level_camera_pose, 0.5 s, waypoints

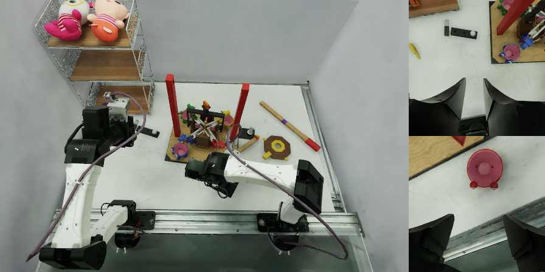R 72 843 285, 19 91 37, 87 2 -50, 84. L -246 687 407, 18 65 74, 98 -7 -18, 31. Camera 953, 2 86 51, 100 -3 0
R518711321519591537587502450084 L439672352518565574598493482031

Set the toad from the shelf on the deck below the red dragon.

R522713323527587542584500446085 L441665349532557576594490468030
